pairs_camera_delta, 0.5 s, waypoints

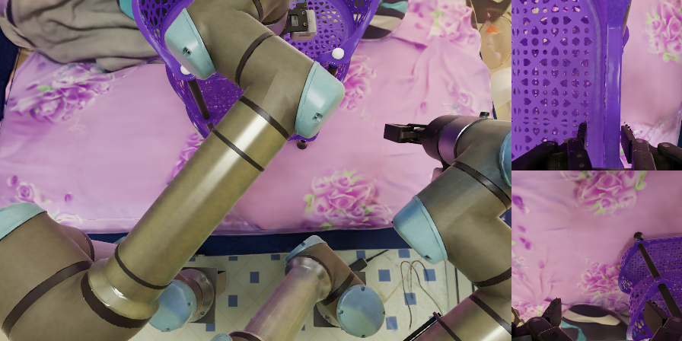R 317 -83 614, 6 -24 97, -100 -4 5, 88. L 13 -218 659, 1 14 99, 9 99 -14, 40. Camera 1034, -3 -27 -96

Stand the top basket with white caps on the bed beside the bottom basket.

L: position x=-1 y=+1 z=-1 rotation rx=+0.3 ry=+0.0 rz=+0.0 grip=-40
